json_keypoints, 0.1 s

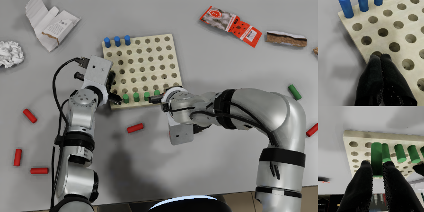R 342 -29 72, 45 11 -89, -13 99 6, 12. L 437 103 23, 71 -37 -60, -46 -89 -1, 0. Camera 7 31 963, 34 -4 -94, -11 -99 0
{"right": {"points": [287.9, -42.2, 178.4, 343.6, -44.3, 71.0, 339.6, -12.7, 73.0]}, "left": {"points": [351.3, 147.4, 94.7, 432.3, 94.4, 23.0, 441.6, 112.2, 23.2]}}

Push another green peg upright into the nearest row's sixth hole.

{"right": {"points": [299.9, -45.2, 180.7, 359.3, -44.5, 76.0, 356.7, -24.7, 76.5]}, "left": {"points": [348.1, 147.9, 90.7, 427.7, 96.1, 16.5, 436.8, 113.9, 16.6]}}
